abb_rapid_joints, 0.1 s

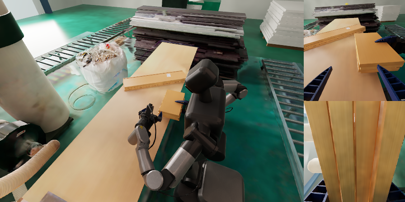R joints 56 -46 39 -134 -43 -52 -43, 200 -205 72, 100 6 2, 2 0 -100, 73. L joints -35 65 -28 -118 -50 -45 -25, 319 3 160, 0 -97 -24, -100 0 0, 102. Camera 67 671 922, 27 -68 -68, -93 -37 0
T_ROB_R: MoveAbsJ [56.1,-46.2,38.5,-133.9,-43.0,-51.7,-43.3], vmax, fine, tool0;
T_ROB_R: g_MoveTo 72.7;
T_ROB_L: MoveAbsJ [-34.7,65.4,-28.2,-117.6,-50.0,-45.5,-25.2], vmax, fine, tool0;
T_ROB_L: g_MoveTo 101.7;

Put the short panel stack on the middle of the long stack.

T_ROB_R: MoveAbsJ [58.2,-47.0,35.0,-138.6,-46.0,-51.3,-44.6], vmax, fine, tool0;
T_ROB_R: g_MoveTo 31.9;
T_ROB_L: g_MoveTo 102.2;
